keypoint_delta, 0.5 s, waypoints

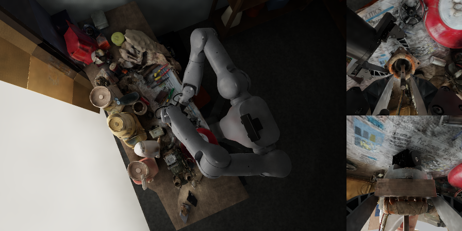R -4 1272 127, -43 57 -70, 85 0 -52, 75. L -11 1182 115, 0 100 1, 15 1 -99, 27. Camera 1352, 0 99 12, 100 0 0

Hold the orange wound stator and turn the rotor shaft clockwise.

R500500500534499478465500520 L500499500538500522458501472
